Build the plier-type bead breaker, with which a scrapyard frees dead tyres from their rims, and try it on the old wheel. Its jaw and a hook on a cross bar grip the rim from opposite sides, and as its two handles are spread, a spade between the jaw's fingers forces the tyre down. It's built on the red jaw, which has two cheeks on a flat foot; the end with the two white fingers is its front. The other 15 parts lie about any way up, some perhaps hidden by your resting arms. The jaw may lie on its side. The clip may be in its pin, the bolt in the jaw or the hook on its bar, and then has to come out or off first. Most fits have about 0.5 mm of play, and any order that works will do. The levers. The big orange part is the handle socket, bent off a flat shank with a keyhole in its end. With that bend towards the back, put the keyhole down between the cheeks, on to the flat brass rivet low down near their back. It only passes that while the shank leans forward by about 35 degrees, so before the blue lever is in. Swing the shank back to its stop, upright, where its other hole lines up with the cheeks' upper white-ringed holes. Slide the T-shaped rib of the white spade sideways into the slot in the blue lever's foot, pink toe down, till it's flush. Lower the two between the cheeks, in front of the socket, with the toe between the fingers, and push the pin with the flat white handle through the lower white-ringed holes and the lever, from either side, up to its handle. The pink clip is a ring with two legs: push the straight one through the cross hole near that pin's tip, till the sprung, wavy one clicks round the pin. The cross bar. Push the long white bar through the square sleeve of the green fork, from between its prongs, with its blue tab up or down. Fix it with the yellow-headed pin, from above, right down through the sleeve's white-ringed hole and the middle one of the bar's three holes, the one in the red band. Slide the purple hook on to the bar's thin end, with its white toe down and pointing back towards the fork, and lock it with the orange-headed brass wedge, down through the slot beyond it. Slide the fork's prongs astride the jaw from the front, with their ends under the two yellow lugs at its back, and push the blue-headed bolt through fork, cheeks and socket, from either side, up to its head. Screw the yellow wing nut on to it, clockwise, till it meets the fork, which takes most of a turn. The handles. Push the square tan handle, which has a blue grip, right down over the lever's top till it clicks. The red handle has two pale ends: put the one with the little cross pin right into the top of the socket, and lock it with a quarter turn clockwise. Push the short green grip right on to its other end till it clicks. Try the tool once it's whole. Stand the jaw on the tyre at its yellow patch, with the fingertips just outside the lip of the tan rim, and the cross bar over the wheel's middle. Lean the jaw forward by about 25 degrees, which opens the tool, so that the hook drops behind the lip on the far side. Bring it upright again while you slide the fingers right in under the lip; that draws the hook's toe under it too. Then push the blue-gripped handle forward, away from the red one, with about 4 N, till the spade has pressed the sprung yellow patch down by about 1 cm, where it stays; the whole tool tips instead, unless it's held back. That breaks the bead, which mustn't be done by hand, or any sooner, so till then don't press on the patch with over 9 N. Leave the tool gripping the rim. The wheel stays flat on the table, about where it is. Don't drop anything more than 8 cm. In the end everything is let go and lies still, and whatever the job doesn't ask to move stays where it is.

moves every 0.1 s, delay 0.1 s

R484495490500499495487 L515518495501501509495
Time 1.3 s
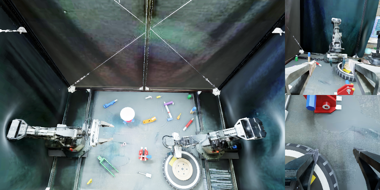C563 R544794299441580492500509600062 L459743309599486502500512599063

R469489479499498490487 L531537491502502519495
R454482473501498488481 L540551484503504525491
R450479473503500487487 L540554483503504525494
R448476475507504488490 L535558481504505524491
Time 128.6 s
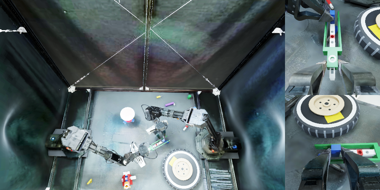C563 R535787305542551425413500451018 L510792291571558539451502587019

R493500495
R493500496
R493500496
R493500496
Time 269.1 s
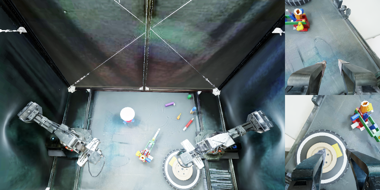C563 R555748273449581471452501587036 L440754279548583471552500585022

R498507488
R499510492
R499511494501499497500
R499512494501499496500
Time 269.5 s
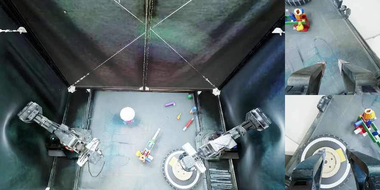C563 R554747271447579470452500588036 L440754279548583471552500585022

R499512494501499496500
R499512494501499497500
R499509495
R500506496
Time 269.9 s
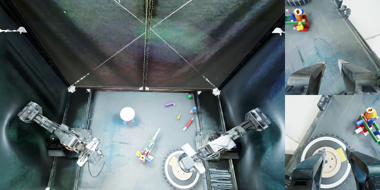C563 R554749270448580470451501587036 L440754279548583471552500585022

R500504499
R500502499
hold
hold
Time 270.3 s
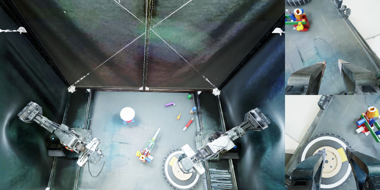C563 R554750270449581470451501587036 L440754279548583471552500585022

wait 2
R500510524503502494500
R500520548506503487500
R499525567508505483500
R501527569507505481500
R503526567506504481500
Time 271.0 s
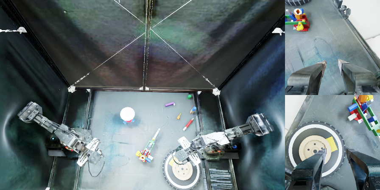C563 R555760291467592481453502588036 L440754279548583471552500585022

R502524566506504482500
R500521566506504484500
R500520567507504484500
R500520568508504484500
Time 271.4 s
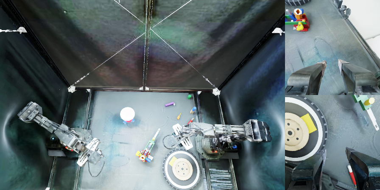C563 R556769314487599490457504590036 L440754279548583471552500585022

R500520569508504483500
R501520570508503483500
R501521570508503483500
R501520570508503484500
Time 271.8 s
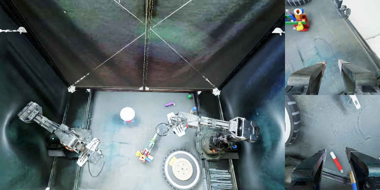C563 R556778337509600499461504592036 L440754279548583471552500585022

R502520570508503484500
R502519570508503484500
R502519571509503483500
R503520571509502483500
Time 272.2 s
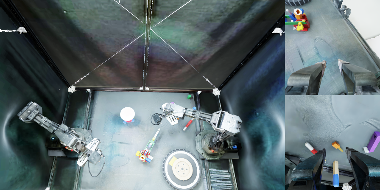C563 R556786357527596507464504593036 L440754279548583471552500585022

R503518571509502483500
R504515565508502485500
R504511559507503487500
R503504540505502492500
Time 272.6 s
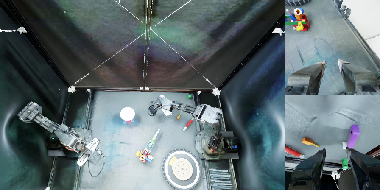C563 R557796380547587514467502594036 L440754279548583471552500585022

R503498525503501496500
R502493513
R501491509
R501490508
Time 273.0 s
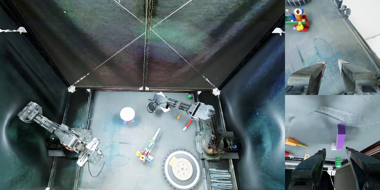C563 R557797383549586515467502594036 L440754279548583471552500585022

R502490507
R502489507
R502490506
R502491505
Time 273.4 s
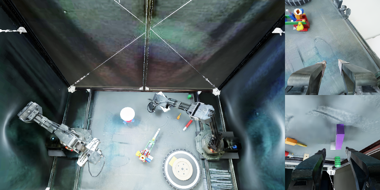C563 R557796384550585515467502595036 L440754279548583471552500585022

R500492503
R500493502
R499495500
R500497500
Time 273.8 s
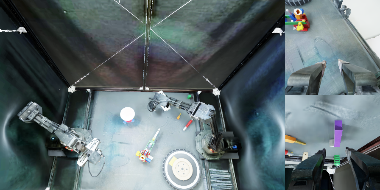C563 R557795384549586515468502595036 L440754279548583471552500585022

hold
hold
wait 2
R503509503
R507517507501501500500
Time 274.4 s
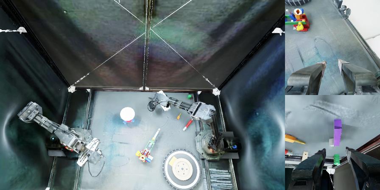C563 R557794385549586516467501595036 L440754279548583471552500585022

R510523507
R512528504
R511529500
R510529499
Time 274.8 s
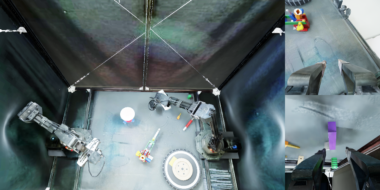C563 R559799388547586517468498595036 L440754279548583471552500585022

R509522498
R508515497
R507511496
R506511495499501497500
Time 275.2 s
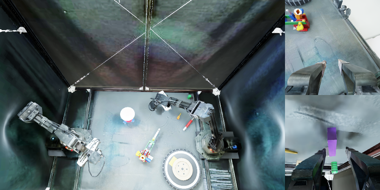C563 R560802388547586517468499595036 L440754279548583471552500585022

R506510495
R505510495
R503508496
R502505497
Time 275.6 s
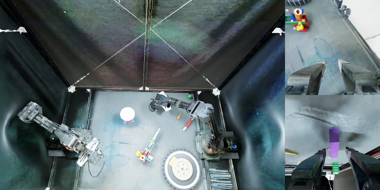C563 R561804388549586517468500595036 L440754279548583471552500585022

R501502499
R500501498
hold
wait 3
R499500501500500500465
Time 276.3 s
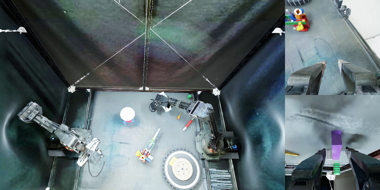C563 R562805387550585516469500595029 L440754279548583471552500585022

R499500500500500500465
R499499501500500501479
R499499501500500501488
R499499500500500500488
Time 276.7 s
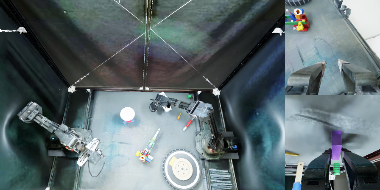C563 R562805387550585516469500595014 L440754279548583471552500585022

R499499500500500500488
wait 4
R493485506503500504490
R486471511506500508490
R480452514510500513490
R476439516512499516490
R475447512514501521490
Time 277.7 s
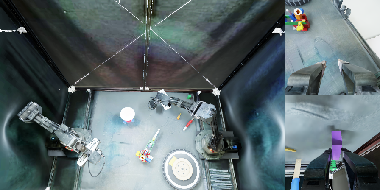C563 R556791391538589525470486594014 L440754279548583471552500585022

R475459506515504525490
R473486492514508532490
R472509480512510537490
R473520468507512542490
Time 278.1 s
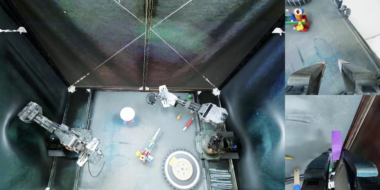C563 R549786390511592537488464593014 L440754279548583471552500585022

R475521461503513544490
R479515455499514544490
R483511451495514543490
R482501447491512546490
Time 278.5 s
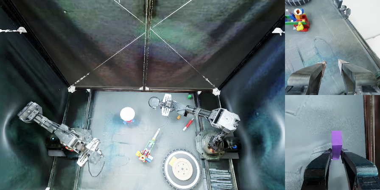C563 R544793376470587540526467591014 L440754279548583471552500585022

R482493446489510549490
R497493445485512544490
R513499443480514537490
R514508445481509527490
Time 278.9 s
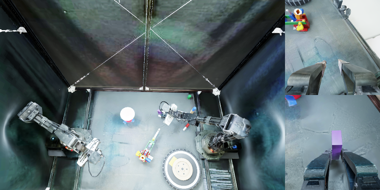C563 R542793357434567535550504586014 L440754279548583471552500585022

R507513447485505522490
R498520453491503513490
R494528458496502506490
R498524474
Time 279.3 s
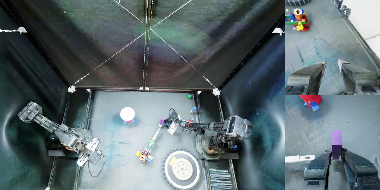C563 R541799339423556530550525583014 L440754279548583471552500585022

R503514489
R507509500499502498490
R506507500
R506508500
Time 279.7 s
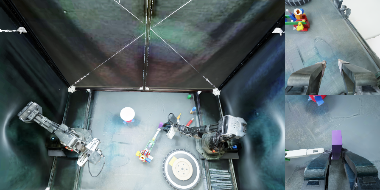C563 R541801337423556531551525582014 L440754279548583471552500585022

R505506500
R504505500
R502503500
R502503500
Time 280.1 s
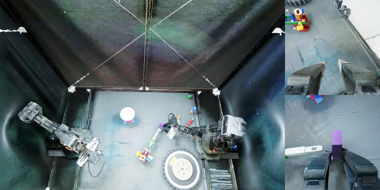C563 R542802337424557531552525582014 L440754279548583471552500585022

hold
hold
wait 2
R498502496493502503490
R495503491485503506490
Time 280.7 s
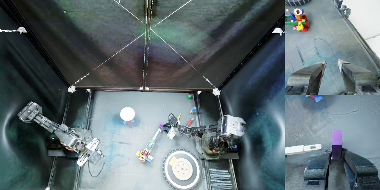C563 R542803337424557530552527581014 L440754279548583471552500585022

R493504488481502507490
R492504488480502507490
R492504487480501507490
R491504486480501508490
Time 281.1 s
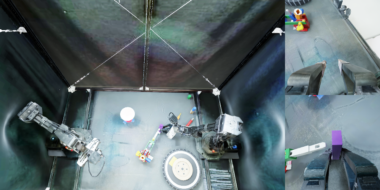C563 R540806331420557518552551568014 L440754279548583471552500585022

R492501491488500506490
R495499496495500503490
R497499498
R497499499
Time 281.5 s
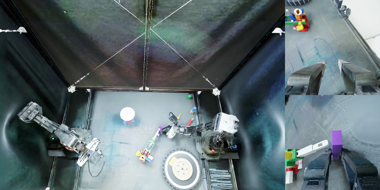C563 R539806329418555513550561561014 L440754279548583471552500585022

R497499500
R497499500
R497499499
R498499500
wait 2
R498499500
hold
